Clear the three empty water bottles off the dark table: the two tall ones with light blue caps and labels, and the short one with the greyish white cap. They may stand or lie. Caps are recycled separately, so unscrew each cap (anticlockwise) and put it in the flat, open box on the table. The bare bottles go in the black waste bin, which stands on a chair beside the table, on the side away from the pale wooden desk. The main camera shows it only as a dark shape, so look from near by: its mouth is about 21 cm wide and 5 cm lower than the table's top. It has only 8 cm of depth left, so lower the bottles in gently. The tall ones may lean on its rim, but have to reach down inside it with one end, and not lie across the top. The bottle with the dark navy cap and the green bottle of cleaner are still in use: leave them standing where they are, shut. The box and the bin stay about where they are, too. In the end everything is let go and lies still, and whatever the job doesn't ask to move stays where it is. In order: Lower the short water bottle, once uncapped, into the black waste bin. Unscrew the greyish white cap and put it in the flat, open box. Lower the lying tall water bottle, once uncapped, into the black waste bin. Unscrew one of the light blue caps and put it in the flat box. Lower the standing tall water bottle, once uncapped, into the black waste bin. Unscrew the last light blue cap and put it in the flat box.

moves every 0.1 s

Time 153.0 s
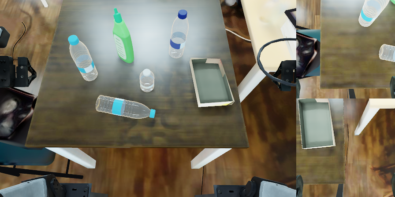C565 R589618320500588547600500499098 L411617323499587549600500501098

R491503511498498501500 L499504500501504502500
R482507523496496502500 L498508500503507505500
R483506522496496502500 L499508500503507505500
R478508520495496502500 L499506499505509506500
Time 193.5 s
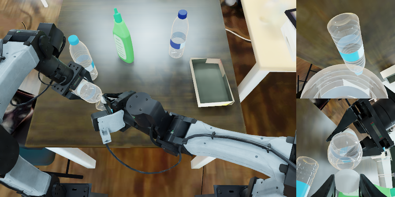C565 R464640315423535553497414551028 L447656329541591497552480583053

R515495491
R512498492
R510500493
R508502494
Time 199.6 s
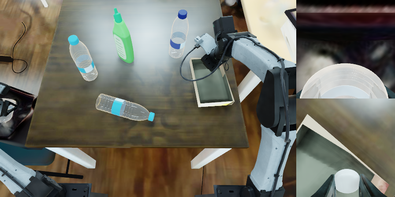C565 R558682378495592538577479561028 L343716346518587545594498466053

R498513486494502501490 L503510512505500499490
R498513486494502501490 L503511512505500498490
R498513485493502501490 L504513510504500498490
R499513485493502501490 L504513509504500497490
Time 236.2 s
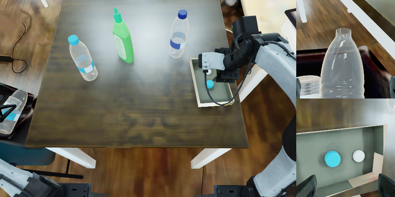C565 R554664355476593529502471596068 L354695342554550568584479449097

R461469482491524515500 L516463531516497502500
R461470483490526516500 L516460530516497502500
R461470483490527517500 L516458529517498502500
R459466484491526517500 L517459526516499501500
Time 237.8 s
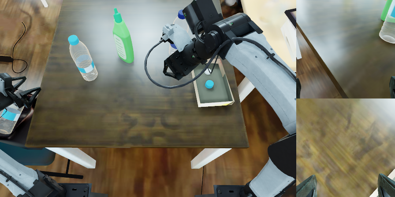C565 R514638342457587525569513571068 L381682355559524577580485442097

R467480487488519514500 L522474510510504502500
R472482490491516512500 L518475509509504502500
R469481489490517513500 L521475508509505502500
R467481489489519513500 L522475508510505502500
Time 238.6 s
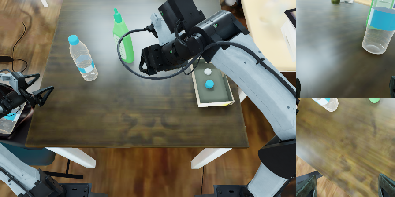C565 R496628336448582525581538544068 L396680356567517573575486435097

R470481491492517512500 L522476505510505503500
R469479492491520512500 L523475506510505503500
R475482495493517510500 L519477505509504503500
R473480492493517511500 L523476506510505503500
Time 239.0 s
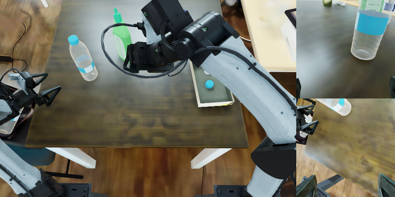C565 R487622332444578526582549530068 L403679356570514570571487431097

R474479490491519512500 L524475506510505503500
R479483494493516510500 L520476505509504503500
R478482490492516511500 L524476506510505503500
R481483490491516510500 L523475507510504503500
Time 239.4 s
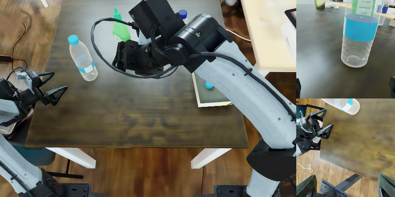C565 R480618328441576527580558514068 L411678356574511567568488427097

R484484493493514509500 L520477507509504503500
R487486493495511508500 L519479509509503503500
R492491495495509506500 L516480510508501503500
R493491496496508505500 L516483510508501503500
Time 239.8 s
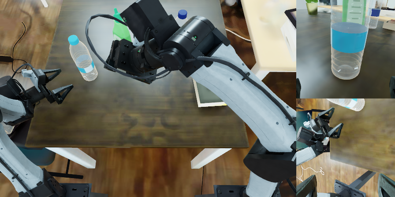C565 R477615325439574527577563502068 L418675356577509563564491423097

R493489496498506505500 L513486510506500502500
R494491498499505504500 L508488511506498502500
R496494500500504503500 L506491511504497502500
R498495502501503502500 L506494511504497502500
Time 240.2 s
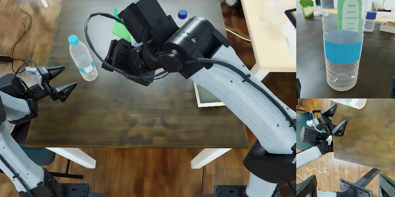C565 R476614324438573527576565498068 L421673358579507561562493422097

R498495503502502502500 L507495511503497502500
R498495502502502502500 L506495511503496502500
R497495502502502502500 L504495511503496502500
R498495503502502502500 L502495509503496502500
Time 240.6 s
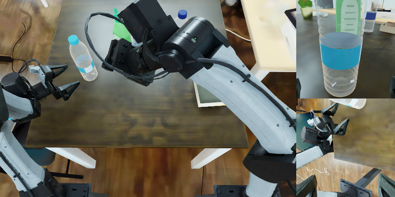C565 R476614324438573527576565497068 L424673359579507561562494421097

R498495502502501502500 L499495508503496502500
R498495502502501502500 L498495507503496502500
R497495502502501502500 L499495507503497502500
R497495502502501502500 L499495507503497502500
R498495502502501502500 L499495507503497502500
R497495502502501502500 L499495507503497502500
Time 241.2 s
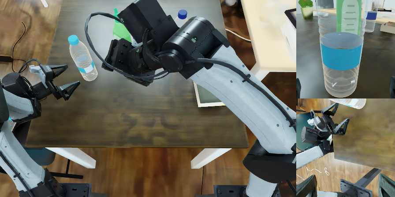C565 R476614324438573527576565497068 L424673359578507562562494422097

R497495502502501502500 L499495507503497502500
R498495502502501502500 L499495506503497501500
R498495502502501502500 L499495505502498501500
R497495502502501502500 L499497503
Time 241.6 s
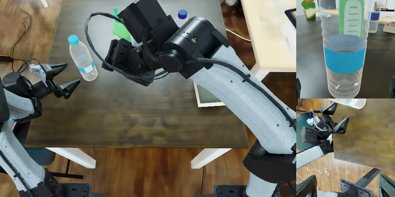C565 R476614324438573527576565497068 L424673360577507563564496423097

R498495502502501502500 L499498502
R498495502502501502500 L499498501
R497495502502501502500 L499498501
R497495502502501502500 L499498501
R498495502502501502500 L499498501
R498495502502501502500 L499498501
R497495502502501502500 L499498501
R498495502502501502500 L499498501
R497495502502501502500 L499498501
R497495502502501502500
R497495502502501502500 L500498501
R498495502502501502500
R498495502502501502500
R497495502502501502500
R498495502502501502500 L509495508502500501500
R498495502502501502500 L517492515
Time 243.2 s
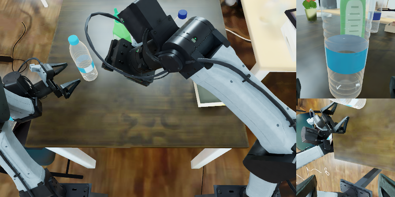C565 R476614324438573527576565497068 L425672362577507564564496423097

R498495502502501502500 L524492519
R498495502502501502500 L523494519502500501500
R498495502502501502500 L516497516
R498496502 L511500515
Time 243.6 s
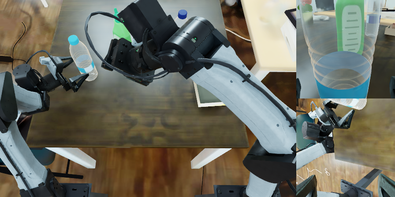C565 R476614324438573528575566497068 L432670367578507562563499422097

R498496501 L508504512
R499498500 L508506510
L507507508
L505505506
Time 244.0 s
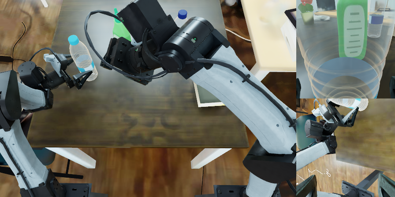C565 R475613325437572529575566497068 L435670370577507563563499423097

L505504506
L505504506
R501498499 L507505507
R501497499 L506505506
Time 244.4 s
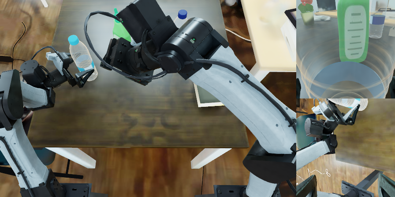C565 R475614325437572529575566497068 L437670371577507563563499423097

R501497499 L503505504
R501497499 L501504502
R501497499 L500504501
R501497499 L500504501
R501497499 L500504501
R501497499 L500504501
R501497499 L500504501
R501497499 L500504501
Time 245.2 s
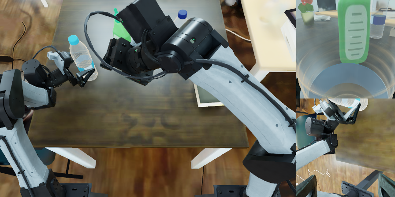C565 R475614325437572529575566497068 L437670372577507563564499423097

R501497499 L500504500
R501497499 L500502500
R501497500
R501497500
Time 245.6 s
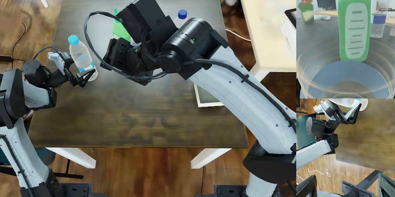C565 R475614325437572529575566497068 L437671372577507563564498423097

R501497500
R501497500
R501497499
R501497499
R501497500
R501497499
R501497500
R501497500
R501497499
R501497499
R501497500
R501497500
R501497500
R501497500 L500500500501500500492
R501497499 L500500500500500500492
R501497499 L500500500500500500484
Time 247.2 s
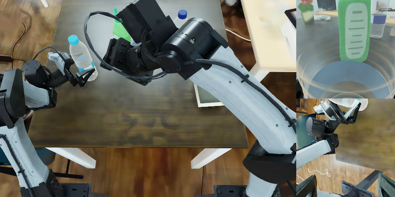C565 R475614325437572529575566497068 L437671372577507564564499423087

R501497500 L500500500500500500484
R501497500 L500500500500500500484
R501497499 L500500500500500500484
R501497500 L500500500500500500484
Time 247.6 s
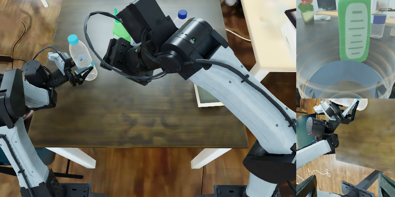C565 R475614325437572529575566497068 L437671372577507564564499423063

R501497500 L500500500500500500484
R501497499 L500500500500500500484
R501497500 L500500500500500500484
R501497500 L500500500500500500492
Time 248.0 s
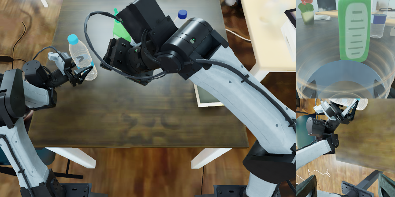C565 R475614325437572529575566497068 L437671372577507564564499423060

R501497500 L500500500500500500492
R501497500 L501488500500500500492
R501497499 L501476500
R501497499 L501462497502499502490
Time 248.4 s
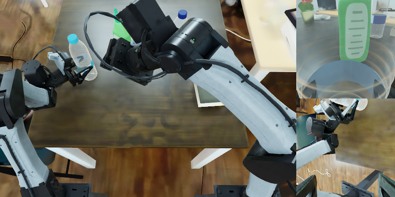C565 R475614325437572529575566497068 L437670372577508564564498423060

R501497500 L502448495504498504490
R501497500 L502452494506498504490
R501497499 L504469485508496510490
R501497500 L506489477508494514490
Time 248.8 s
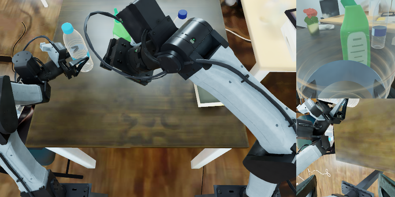C565 R475614325437572529575566497068 L437656371574507566566507425060

R501497499 L507498470510493519490
R501497500 L507493470514493522490
R501497499 L504489470516493525490
R501497499 L504489468515493526490
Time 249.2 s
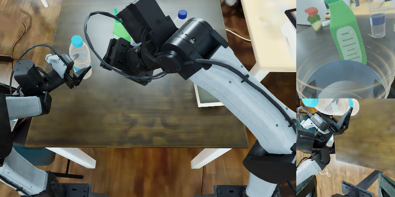C565 R475614325437572529575566497068 L440655361568513572567527431060

R494505503501500500500 L502492469514493526490
R488512506502500499500 L502497471512494525490
R485516507 L500502477509495521490
R483521509 L499505481507496517490
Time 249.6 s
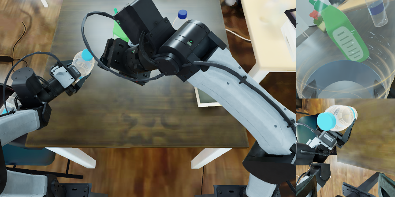C565 R473614325436571531574567499068 L441653353561518577562549439060

R483525510 L498504484505497514490
R484527511 L499503485505498512490
R486527509 L500500486504498511490
R487524508 L501500487504499509490
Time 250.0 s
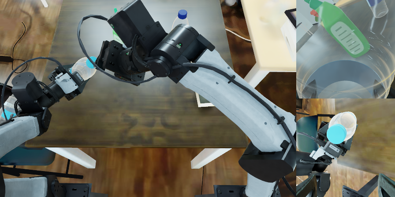C565 R470617327436571531574567500068 L441653350557521579558558443060

R490520507 L500500490503499507490
R492518506 L500502489502499506490
R494516505 L500502488502500507490
R494516504 L501501486503500508490
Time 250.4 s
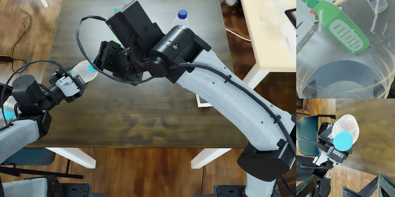C565 R469618327436570531574567500068 L441654348555523580556562444060

R495516504498500497500 L501500488503500507490
R495517504498500497500 L501501490502500505490
R495517504498500497500 L501501493501500503490
R495515503 L501501494
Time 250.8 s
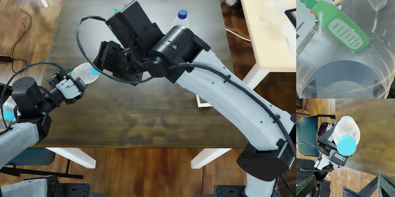C565 R469618327436570531574567500068 L441654346554524581553565445060

R495515503 L501499494
R495515503 L502499494
R495515503 L502499494
R495515504 L502499494
R495515504 L502499494
R495515503 L501499494
R495514503 L501499494
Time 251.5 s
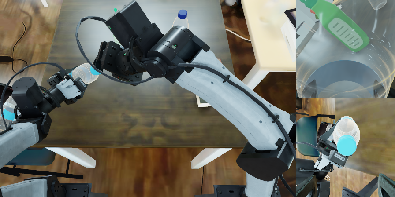C565 R469618327437571531574567500068 L441654346553524581553565445060

R496514503 L501498494
R496514503 L502499494
R496514503 L502499494
R496514503 L501498494
R496514503 L501498494
R496513503 L502498494
R497510502 L502498494
R498504501 L501498494
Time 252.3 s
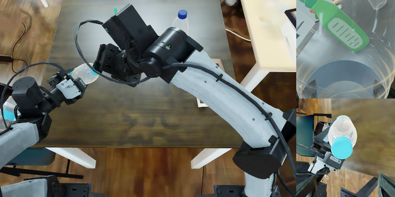C565 R468622328438573530576565499068 L441654346553524581553565445060

L502498494
L502498494
L502498494
L501498494
L502498494
L502499495
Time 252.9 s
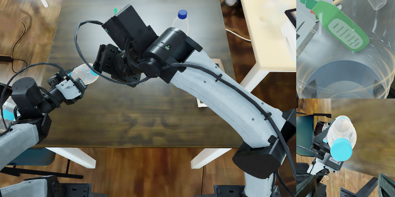C565 R468622328438573530576565499068 L441654346553524581553565446060

L501500496
L501500496
L501499496
L501499496
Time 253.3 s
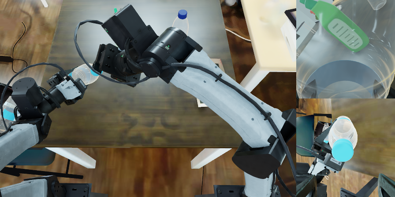C565 R467622328438572530576565499068 L441654346553524581553565446060

L501499496
L501500496
R497502504 L500500499
R494504508499499501500 L499501502499499500490
